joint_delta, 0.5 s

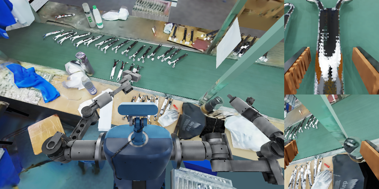R joints 112 -3 -114 102 119 57, 239 -491 412, 79 0 -62, -34 -84 -42, 68. L joints -15 108 -27 -55 40 -36, 641 36 23, 65 -28 -71, -40 -92 0, 43. Camera -26 -15 1078, 40 0 -92, 0 -100 0

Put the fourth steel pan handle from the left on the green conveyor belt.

L428338219514610398507
